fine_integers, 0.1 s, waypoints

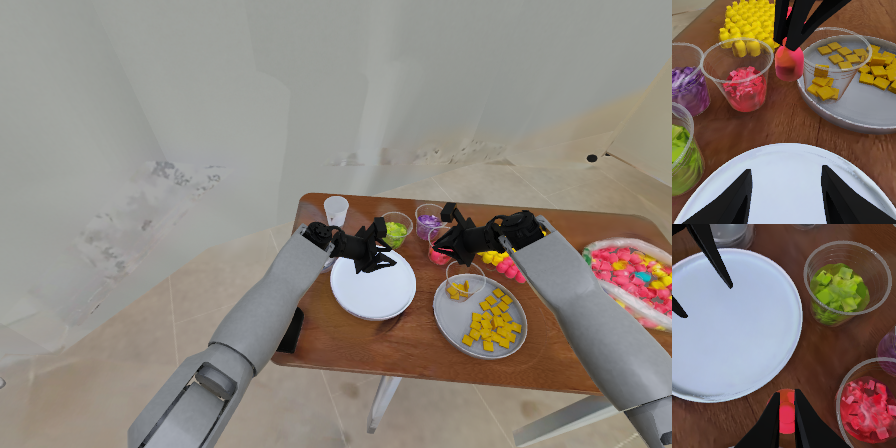R 659 -213 152, 38 57 -72, 83 -56 -1, 9. L 652 -93 125, 8 -89 -45, -100 -9 0, 44. Base. Camera 157 58 819, 66 -2 -75, -2 -100 0
65925,-21301,15154,-23234,-12281,-9276,894,65172,-9313,12459,16225,-14878,10025,4365,0,0,0

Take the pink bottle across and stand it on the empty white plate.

65743,-20110,15060,-23142,-12387,-9236,335,65165,-9346,12470,16296,-14818,10091,4305,-22,-53,-8
